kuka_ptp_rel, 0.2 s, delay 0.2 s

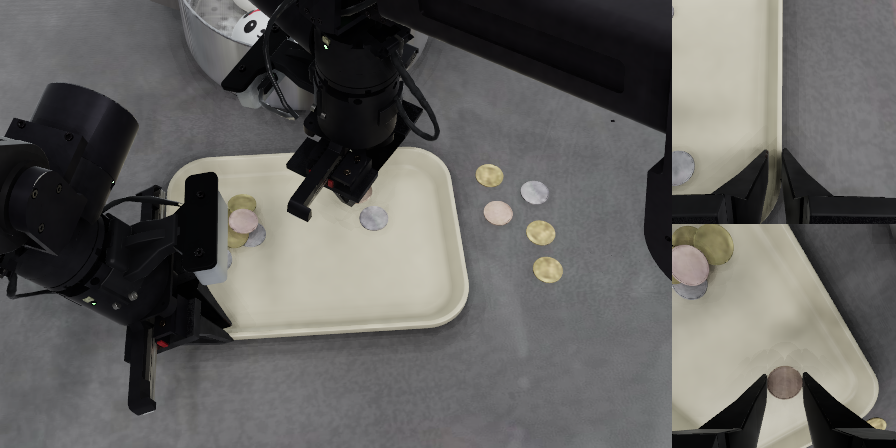R joints 38 137 121 -72 2 -17, 377 -19 42, 3 -1 -100, 81 -58 3, 23. L joints -23 99 52 -29 28 64, 268 97 22, -1 -53 -85, -100 1 1, 9. Camera -33 31 620, 54 -4 -84, -8 -100 0

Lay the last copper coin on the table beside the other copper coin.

R: PTP_REL {A1 -2.93, A2 -9.07, A3 -14.39, A4 5.55, A5 -0.13, A6 -2.95}
R: GRIP(15.9)
L: GRIP(1.8)
